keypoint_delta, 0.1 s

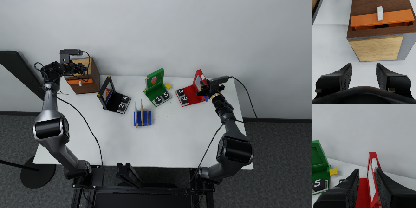R 272 783 550, -19 36 91, 97 -7 24, 28. L -403 737 610, 5 73 68, -100 3 4, 43. Camera 1001, 1 88 47, 100 -1 0

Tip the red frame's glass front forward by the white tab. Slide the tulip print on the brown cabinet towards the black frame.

R534510524472500486479507497 L448500543479495499488490517
